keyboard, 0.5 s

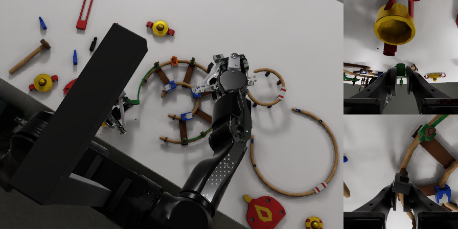R 150 1171 311, 0 100 -1, -99 0 -14, 10. L -131 1146 280, 58 72 38, -56 1 83, 16. Camera 1193, 0 98 21, 100 0 0

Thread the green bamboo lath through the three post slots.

R> x10 L> d1 w26 e3 x2
